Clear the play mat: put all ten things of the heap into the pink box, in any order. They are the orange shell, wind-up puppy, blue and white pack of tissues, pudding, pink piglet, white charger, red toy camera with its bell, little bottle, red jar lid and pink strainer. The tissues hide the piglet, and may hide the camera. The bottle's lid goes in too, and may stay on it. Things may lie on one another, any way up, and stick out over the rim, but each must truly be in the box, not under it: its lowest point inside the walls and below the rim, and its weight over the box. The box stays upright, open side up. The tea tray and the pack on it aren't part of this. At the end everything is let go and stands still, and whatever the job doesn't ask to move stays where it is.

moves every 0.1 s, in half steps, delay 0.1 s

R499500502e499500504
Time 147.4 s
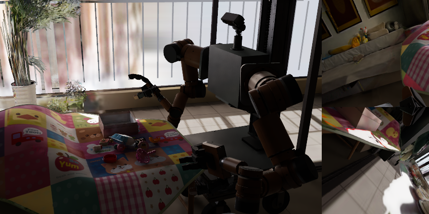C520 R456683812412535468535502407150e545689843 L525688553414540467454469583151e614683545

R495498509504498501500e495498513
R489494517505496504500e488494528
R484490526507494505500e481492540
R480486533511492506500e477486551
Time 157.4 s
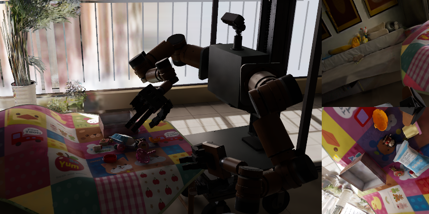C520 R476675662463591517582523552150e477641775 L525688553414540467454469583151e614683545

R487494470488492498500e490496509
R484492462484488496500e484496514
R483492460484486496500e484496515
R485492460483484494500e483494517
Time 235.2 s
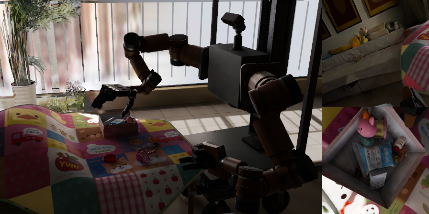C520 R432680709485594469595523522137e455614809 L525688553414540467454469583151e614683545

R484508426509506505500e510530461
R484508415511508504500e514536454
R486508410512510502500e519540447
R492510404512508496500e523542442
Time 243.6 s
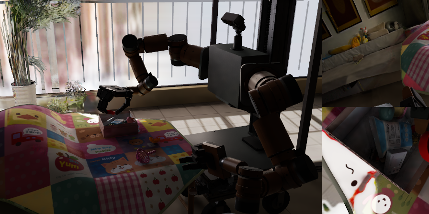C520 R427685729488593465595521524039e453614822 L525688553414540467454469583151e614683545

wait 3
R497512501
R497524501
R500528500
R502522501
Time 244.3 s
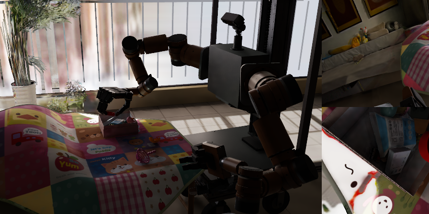C520 R427690729488593465595521524039e453616821 L525688553414540467454469583151e614683545

R502518501
R500510500500502500540
R500502500500502500540
R500500500500500500517
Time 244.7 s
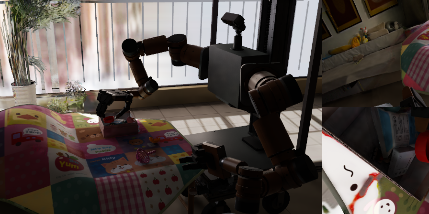C520 R427691729488593465595521523079e453618820 L525688553414540467454469583151e614683545

hold
hold
hold
hold
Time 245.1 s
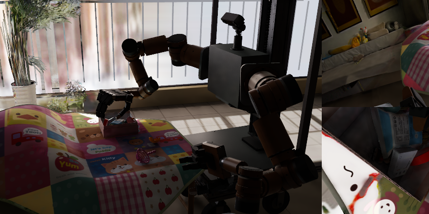C520 R427690729488593465595521523081e453614821 L525688553414540467454469583151e614683545

R500452500
R500402500
R498426499498500499472e503430510
R498468499498500499472e503466491
R501492498
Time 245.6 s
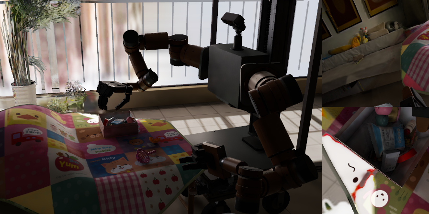C520 R427678730488593465595520523053e453607823 L525688553414540467454469583151e614683545

hold
hold
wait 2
R502500494e499502496
R507502479501500504500e499510485
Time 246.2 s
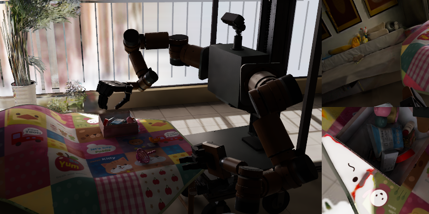C520 R427678729488593465595520523053e453607821 L525688553414540467454469583151e614683545

R515504459502500507500e501522468
R526506439502502507500e502532454
R538508424502504507500e506544443
R550514416502506505500e511552434
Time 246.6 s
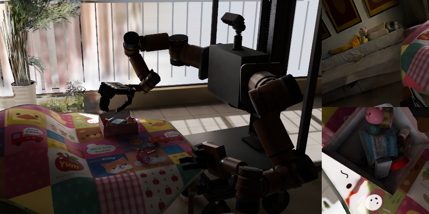C520 R432679717482593468594526522053e454613812 L525688553414540467454469583151e614683545

R559518413503506503500e518558428
R569520414506508502500e525564424
R578524420507510498500e534568423
R588528427509510493500e542568426
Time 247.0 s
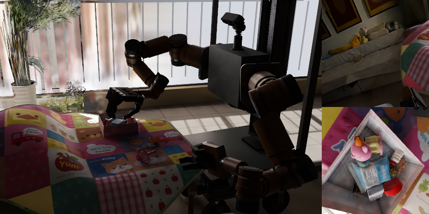C520 R448684698477594475595527516053e461628795 L525688553414540467454469583151e614683545

R593530438512512491500e549566428
R593528448515512488500e555564435
R595530460516510486500e556556444
R590528469516508486500e556548450
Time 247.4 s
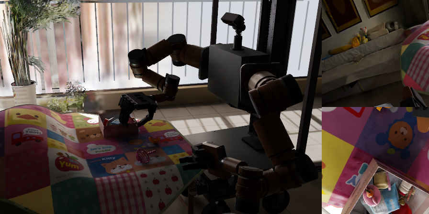C520 R465690689482597487598520510053e470639784 L525688553414540467454469583151e614683545

R582524479516506485500e550540461
R569518486514504486500e542532471
R552514491510502491500e533522478
R529508496506502494500e520512486
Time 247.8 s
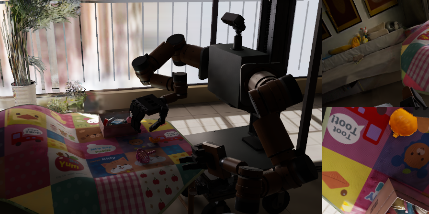C520 R479694685490600498599510509053e479646777 L525688553414540467454469583151e614683545

R511502498e508504495
hold
hold
hold
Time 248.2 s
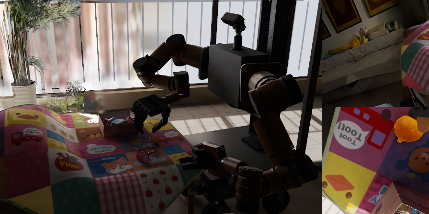C520 R481694685492600499599508508053e481647775 L525688553414540467454469583151e614683545

hold
R500512500
R499524502
R499530502
R499528502
R499528502
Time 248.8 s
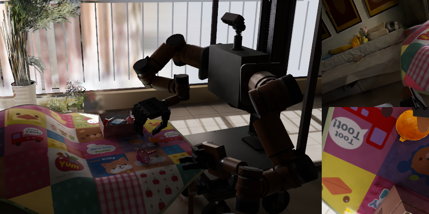C520 R480700685492600499599508508053e482650776 L525688553414540467454469583151e614683545

R500528500
R500526500
R499522502
R499520502
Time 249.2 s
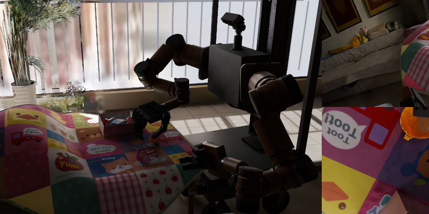C520 R480705686492600499599508508053e483652777 L525688553414540467454469583151e614683545

R500518500
R502516501
R502510501e505516508
R500502500500500500460e504512508
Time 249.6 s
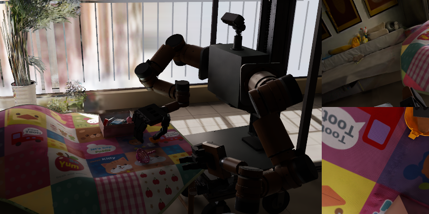C520 R480708685491600499599509508052e484654777 L525688553414540467454469583151e614683545

R499502502500500500460
hold
R500500500500500500495
R500500500500500500495
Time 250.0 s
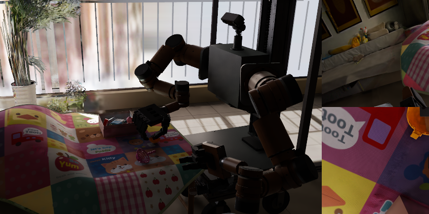C520 R480708686491600499599509508003e485655778 L525688553414540467454469583151e614683545

hold
R500500500500500500505
hold
hold
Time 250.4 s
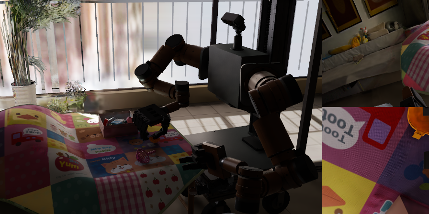C520 R480708686491600499599509508004e484654778 L525688553414540467454469583151e614683545

R500470500
R500440500
R499460497
R499490497
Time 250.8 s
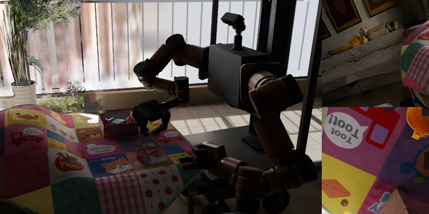C520 R480701685491600499599509508004e483652777 L525688553414540467454469583151e614683545

hold
hold
R494496500497498501500e495496502
R474484495493496508500e481488510
R448468492488490515500e465476521
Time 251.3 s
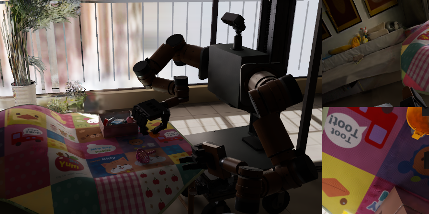C520 R478699685489599496599511509004e479649779 L525688553414540467454469583151e614683545

R431454492482484519500e447462534
R418444498480480525500e437448545
R412440509484476526500e433436557
R413440524489472526500e430424570
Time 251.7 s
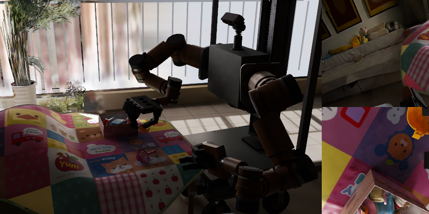C520 R462688684476595480593529522004e468639789 L525688553414540467454469583151e614683545

R419448543494470523500e435414581
R424460562500470517500e444408590
R430472581506472513500e456406599
R436486600512476509500e469410604
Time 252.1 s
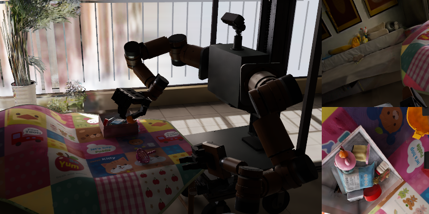C520 R446679699471591472580540545004e456619810 L525688553414540467454469583151e614683545

R446500614516480502500e483416606
R456508622518486496500e495424602
R465514619518492492500e505434593
R475516610517494489500e511446583
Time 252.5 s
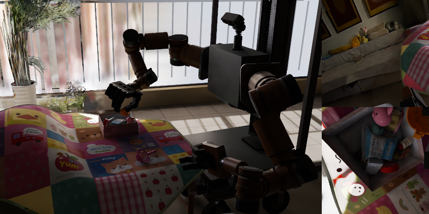C520 R438681724478596481576529558004e454604829 L525688553414540467454469583151e614683545

R484516596514498490500e513458571
R491512573512500491500e513472552
R496506541506500494500e508484531
R496500516e502496511
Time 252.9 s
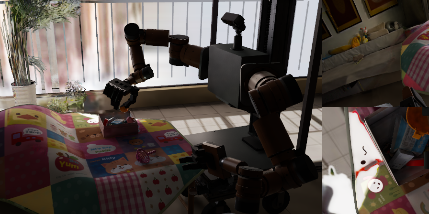C520 R437683736484598487577521560004e456598839 L525688553414540467454469583151e614683545

hold
hold
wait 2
R500512500
R500524500
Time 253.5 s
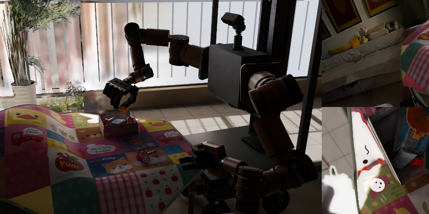C520 R436684737484598487577521560004e456599839 L525688553414540467454469583151e614683545

R502530501
R502530501
R501530498
R501528498
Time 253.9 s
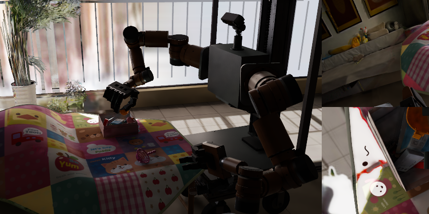C520 R436691737484598487577521560004e455603836 L525688553414540467454469583151e614683545

R500520500e495510479
R500516500e495506479
R502516501
R502510501500500500531
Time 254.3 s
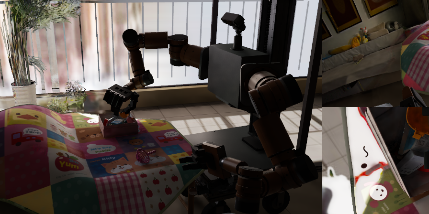C520 R437694737484598487577521560004e454605834 L525688553414540467454469583151e614683545

R500502500500500500531
R500500500500500500510
hold
hold
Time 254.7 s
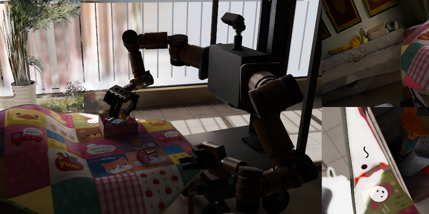C520 R437695737484598487577521560035e454605833 L525688553414540467454469583151e614683545

hold
R500470500
R500440500
R507418475499500502540
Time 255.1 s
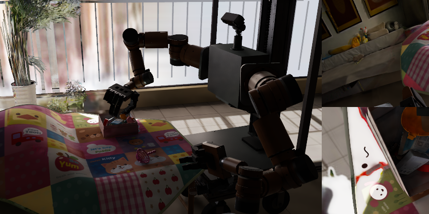C520 R437689737484598487577520560035e455600834 L525688553414540467454469583151e614683545

R517406453499500502540
R527412431498500499540
R532426418498500499540e511448446
R523460449498498499540e507466458
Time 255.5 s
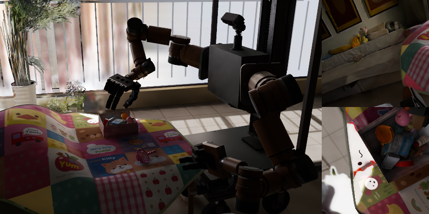C520 R442671723484598487578520559119e457590833 L525688553414540467454469583151e614683545

R509488486499498502525
R500500500500500500509
hold
hold
